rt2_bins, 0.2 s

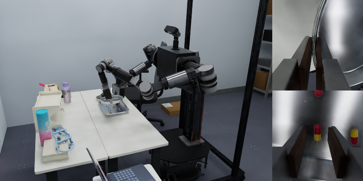R 447 -135 21, 5 1 -100, 18 -98 0, 21. L 560 85 146, -28 -21 -94, -14 -96 25, 5. Camera 945 1677 829, -32 -88 -34, -94 34 0

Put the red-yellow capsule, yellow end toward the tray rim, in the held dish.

0 127 128 127 128 128 128 184 128 128 128 128 128 128 255
